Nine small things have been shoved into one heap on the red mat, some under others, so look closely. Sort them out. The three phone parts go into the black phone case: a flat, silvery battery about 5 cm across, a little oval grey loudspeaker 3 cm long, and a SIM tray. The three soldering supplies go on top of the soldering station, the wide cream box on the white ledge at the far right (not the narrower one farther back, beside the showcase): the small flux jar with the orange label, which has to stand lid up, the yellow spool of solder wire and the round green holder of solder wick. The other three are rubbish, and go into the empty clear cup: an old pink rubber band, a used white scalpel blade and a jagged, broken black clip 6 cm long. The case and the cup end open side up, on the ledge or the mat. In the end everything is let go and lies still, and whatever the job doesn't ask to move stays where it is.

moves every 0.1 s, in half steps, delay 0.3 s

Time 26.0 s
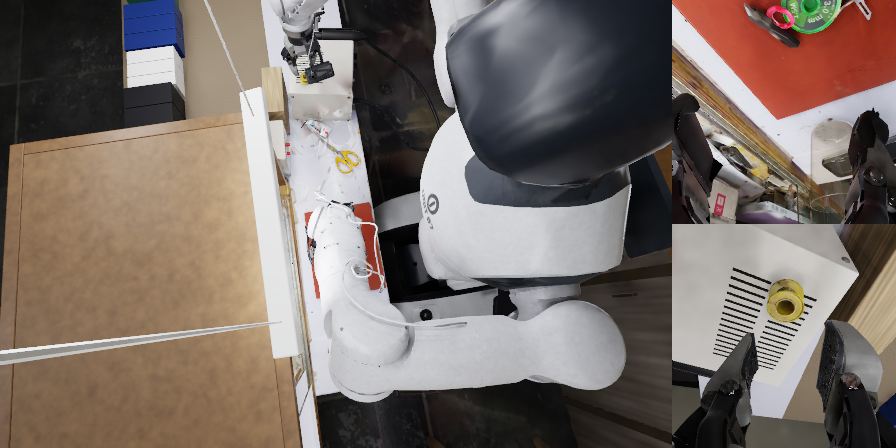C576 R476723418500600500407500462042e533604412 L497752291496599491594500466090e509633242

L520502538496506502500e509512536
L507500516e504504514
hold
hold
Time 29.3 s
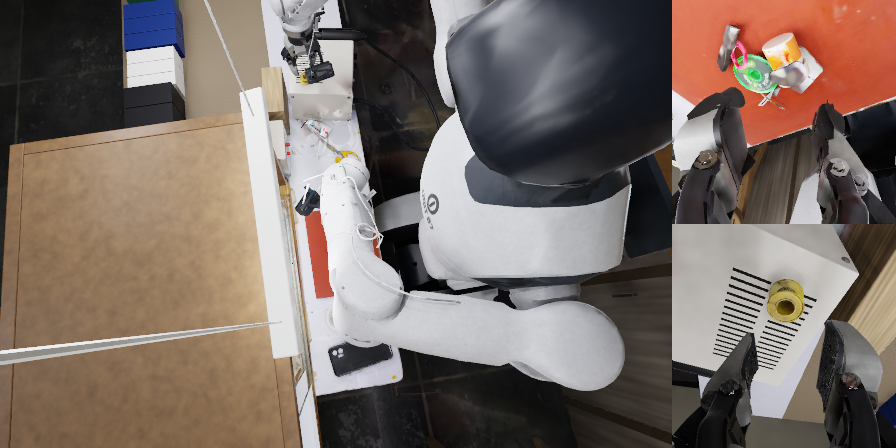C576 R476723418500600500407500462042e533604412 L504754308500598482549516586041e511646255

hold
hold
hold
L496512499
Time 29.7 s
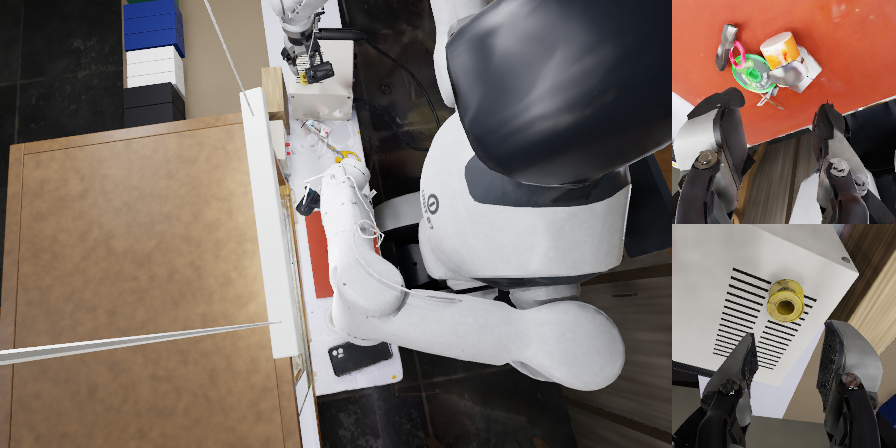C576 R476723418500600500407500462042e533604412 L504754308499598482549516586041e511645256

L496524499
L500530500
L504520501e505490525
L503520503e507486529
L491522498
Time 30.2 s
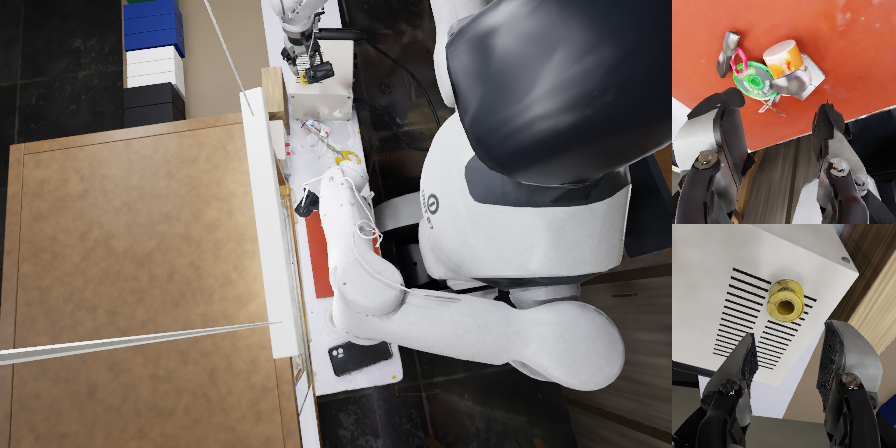C576 R476723418500600500407500462042e533604412 L504757308499598482549516586041e511646257

L497528497
L502520501
L503516503e506496521
L502516501e506494524
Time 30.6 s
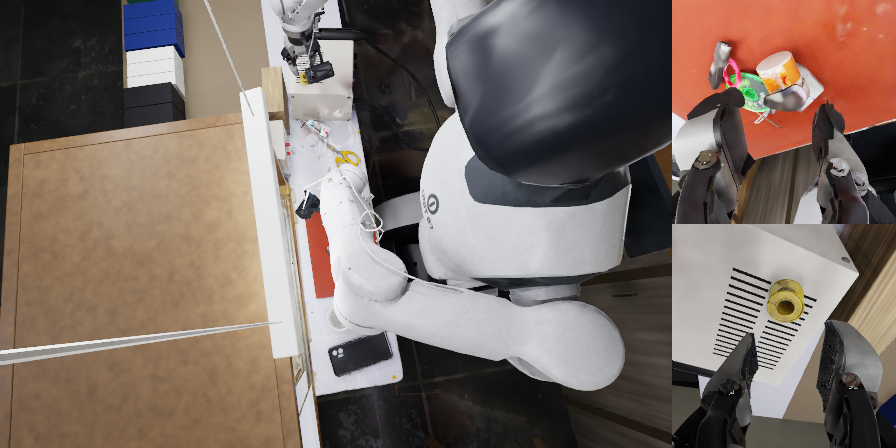C576 R476723418500600500407500462042e533604412 L504761308499598482549516586041e512646261

L496510499
L496506499
L500504503500500500460
L503502503500500500460
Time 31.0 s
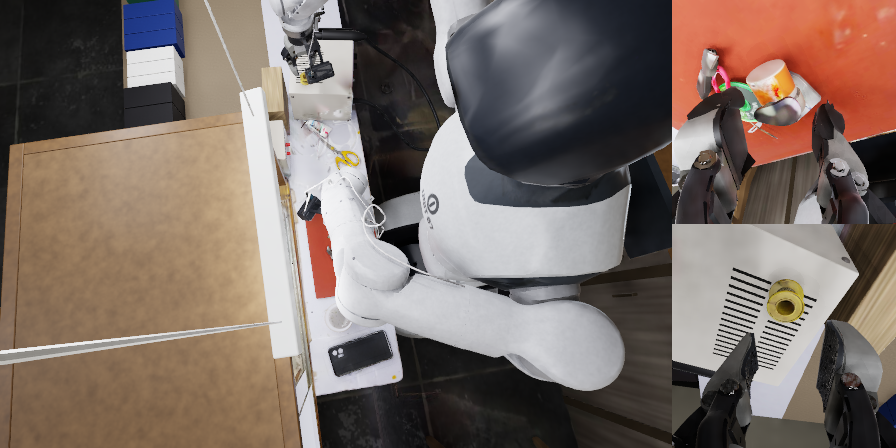C576 R476723418500600500407500462042e533604412 L504765308500598482549516586041e513647263

L503502503500500500473
L503502503501500498473
L503502503501500498473
L502488501
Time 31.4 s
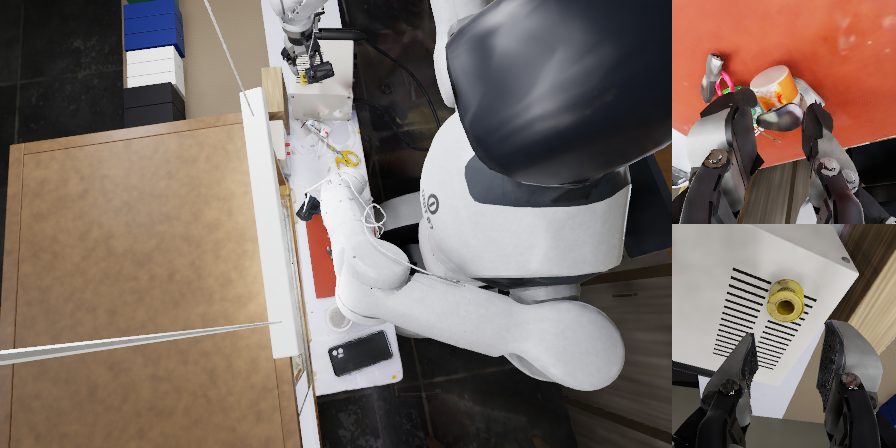C576 R476723418500600500407500462042e533604412 L504765308499598482549516586028e513647264

L500476500
L497468500e499466504
L496468499e500464506
L493468499
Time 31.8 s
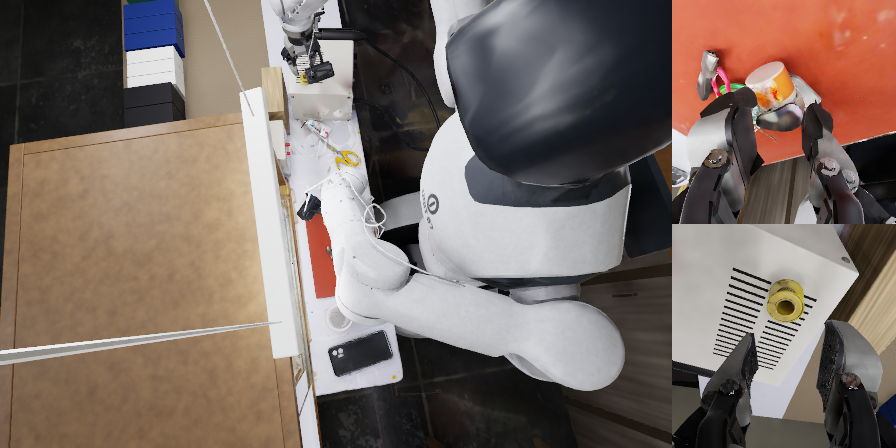C576 R476723418500600500407500462042e533604412 L504764308500598482549515586028e513646263

L497470500
L498468499
L498480499
L497492500
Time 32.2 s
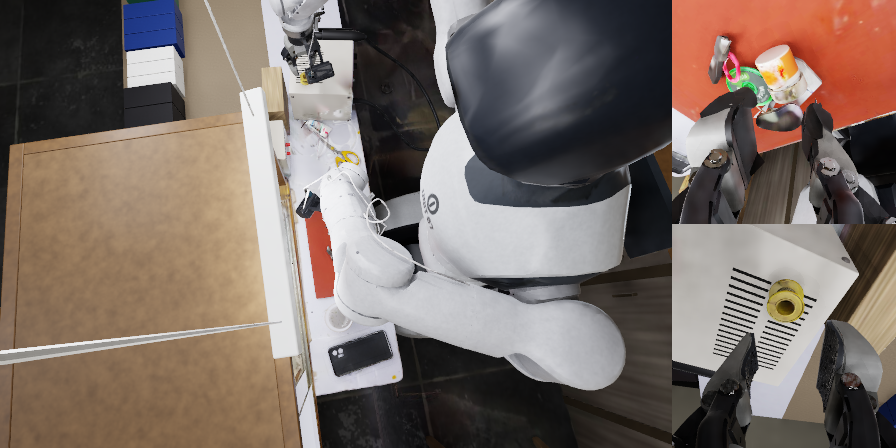C576 R476723418500600500407500462042e533604412 L504758308500598482549515586028e513640264

hold
hold
L492498491499504502490e500494497
L475494471499516507490e498480487
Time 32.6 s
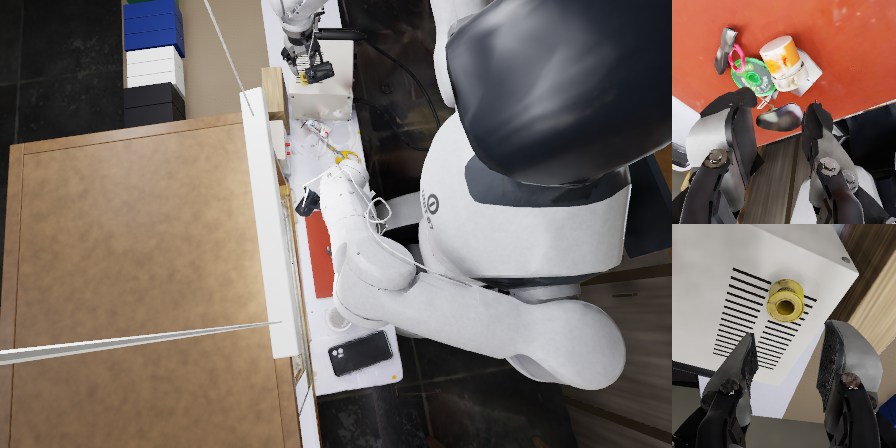C576 R476723418500600500407500462042e533604412 L504755308499598483549515586028e512638263

L457488442500532513490e496460473
L448480419497544516490e497440461
L455470401497554513490e501426453
L476462393498558509490e509414447
L499456387497558500490e517408443
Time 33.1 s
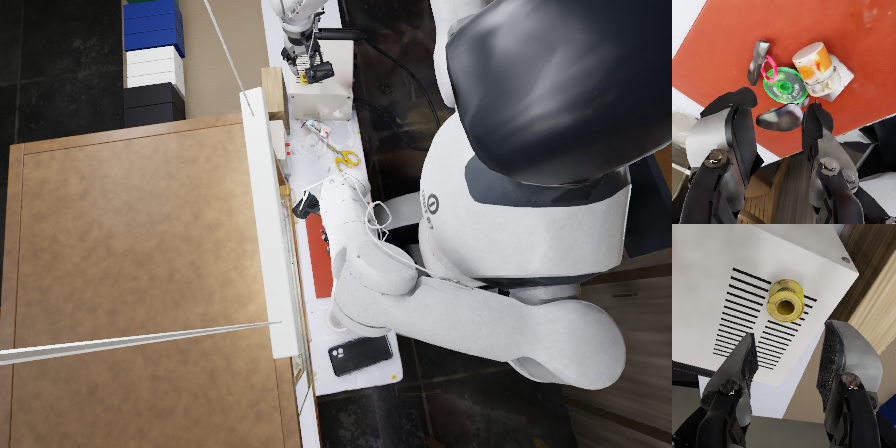C576 R476723418500600500407500462042e533604412 L498754301490598483562519576028e512632259

L531454390497558492490e525408443
L556452398498552487490e534412445
L577454410500544482490e537422450
L581458427500534482490e536434457
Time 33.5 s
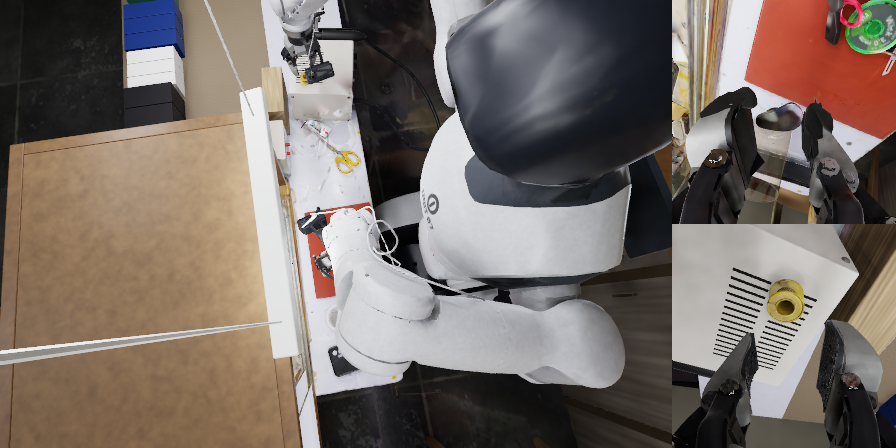C576 R476723418500600500407500462042e533604412 L494748283481598489585522547028e513618250

L568468445502524486490e532452469
L544480469501514490490e521470481
L517490486500506497490e509488492
L503496497
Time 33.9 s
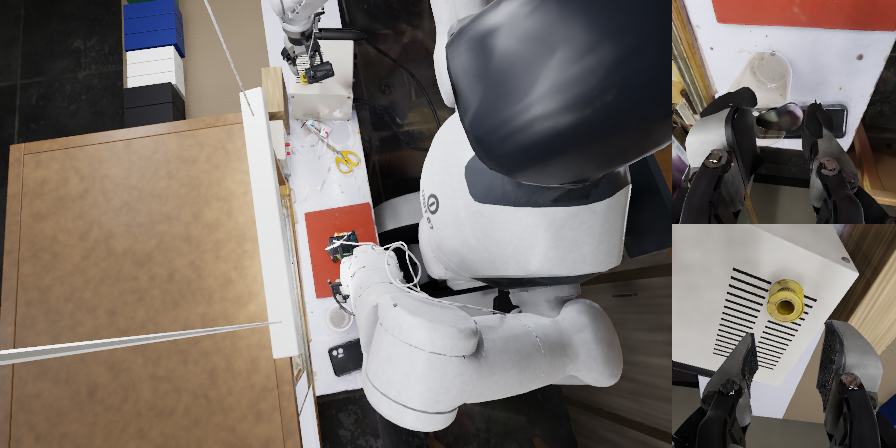C576 R476723418500600500407500462042e533604412 L510738265490599495599510514028e520602240

hold
hold
hold
L498500496e501500498
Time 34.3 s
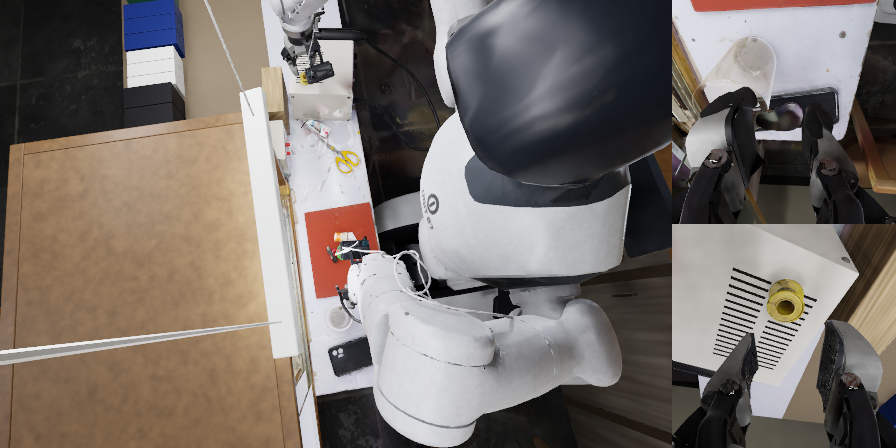C576 R476723418500600500407500462042e533604412 L514736262493600496599508509028e523599238

L490502484500508503490e501498498
L483504470500518506490e504494498
L482504456500526506490e506492500
L486504446499532504490e507490501
L492502435497534503490e510488501
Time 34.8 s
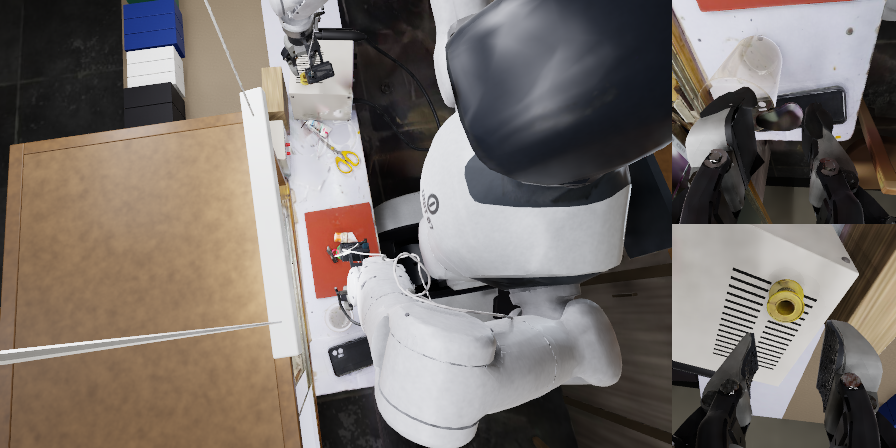C576 R476723418500600500407500462042e533604412 L512737260491599497599510504028e523598238

L506500431497536497490e512486502
L520496427497536495490e512486502
L530494428497534492490e512486502
L536492433496530489490e510488501
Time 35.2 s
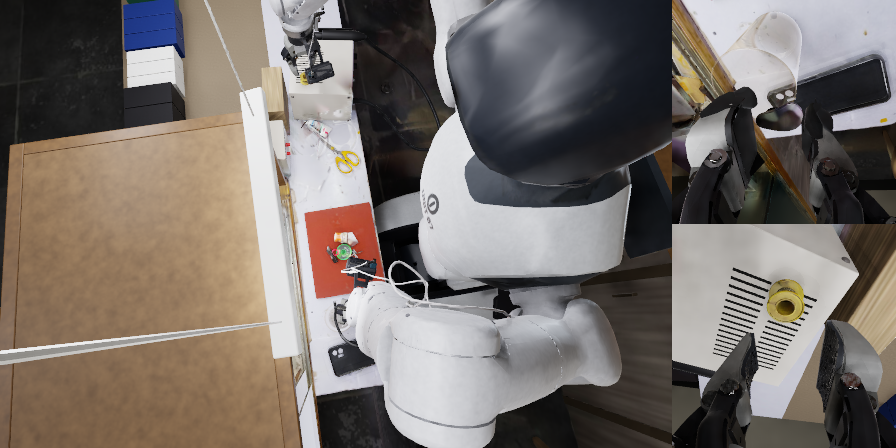C576 R476723418500600500407500462042e533604412 L509737250487599500597513479028e525596237

L536492442495524488490e509490502
L532492453496516489490e507492501
L520494470498510493490e504496501
L509498487e502498501
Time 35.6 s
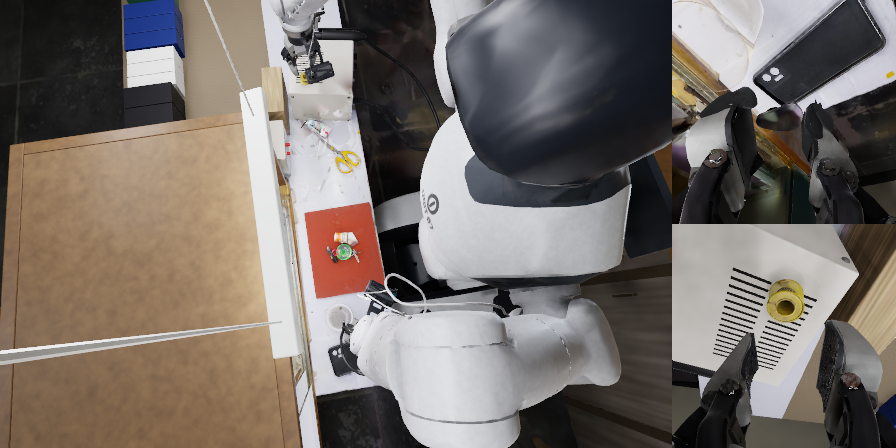C576 R476723418500600500407500462042e533604412 L514736238493600502590507458028e527594237

L503500497
hold
hold
hold
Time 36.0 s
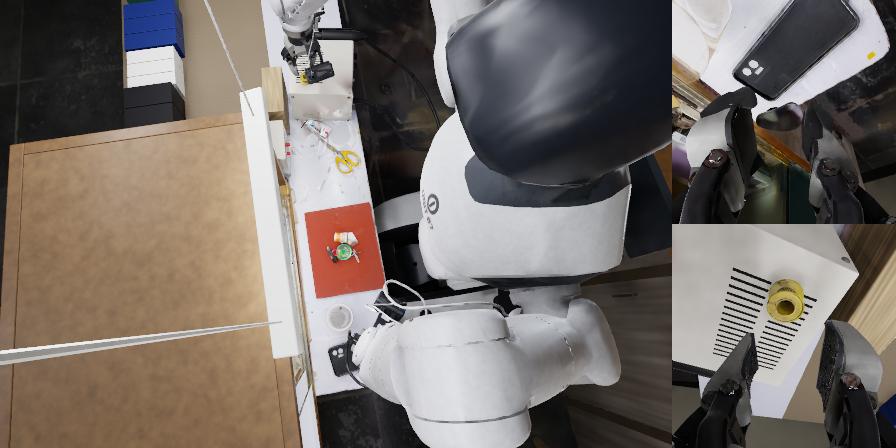C576 R476723418500600500407500462042e533604412 L519735232498600501587502450027e527593237

L495512496e490510499
L486542486498506499490e467540493
L478578473498514499490e442578488
L482608466500518497490e432606487
L494618464498518496490e438620487
L506608468498516496490e454610490
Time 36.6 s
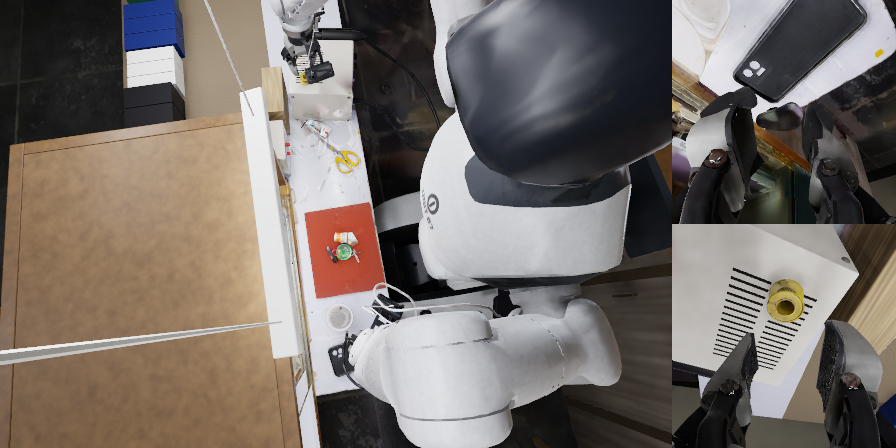C576 R476723418500600500407500462042e533604412 L516740230498600500585502447027e523598237

L511574481500510497490e472576492
L508532491e490534497
L503508497
hold
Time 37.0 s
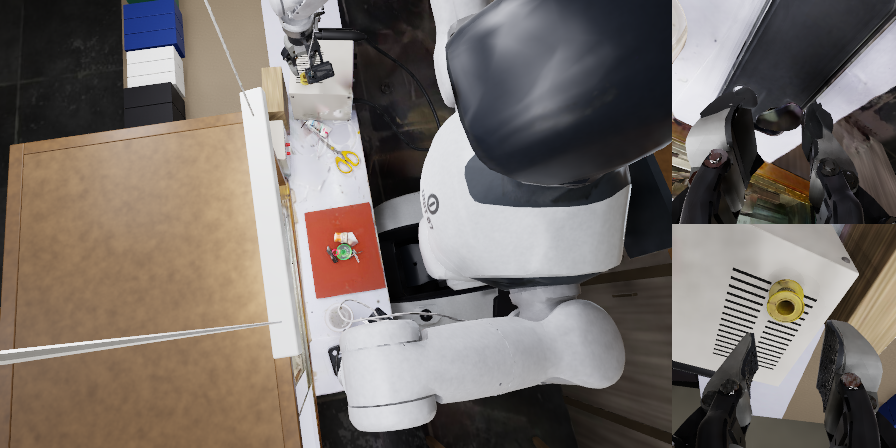C576 R476723418500600500407500462042e533604412 L514759225499600500578501437027e513617234

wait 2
L500514500
L500524500
L503530500
L502530501
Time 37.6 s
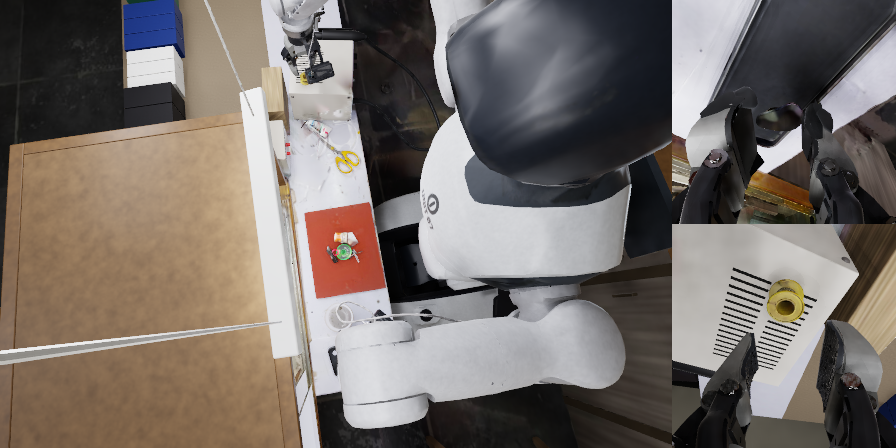C576 R476723418500600500407500462042e533604412 L515764223500600500577500436027e512622234

L502530501
L502528501
L502520501
L502508501501500498514
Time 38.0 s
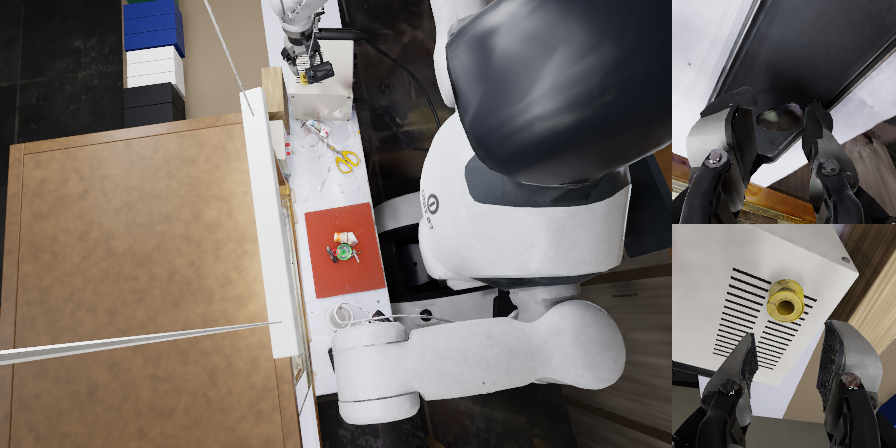C576 R476723418500600500407500462042e533604412 L515769223500600500577500436027e511627233

L499502502501500498509
L500500500500500500507
hold
hold
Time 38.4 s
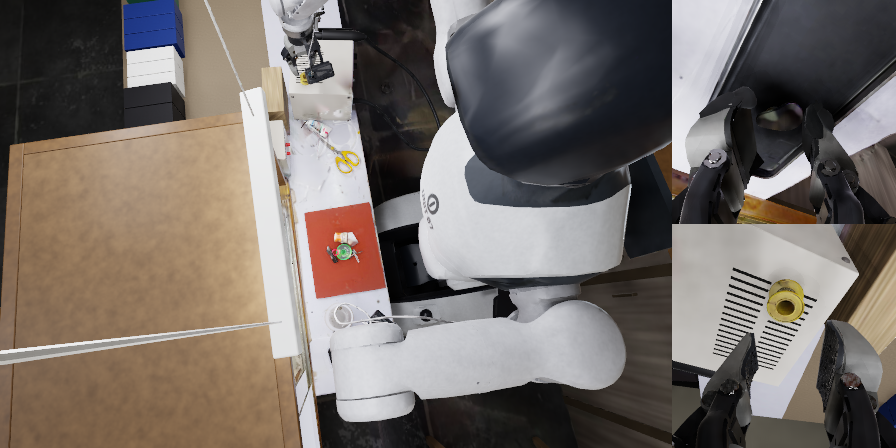C576 R476723418500600500407500462042e533604412 L515772223500600500577500436028e510630233

hold
L502488501
L502476501
L497468500
L497468500
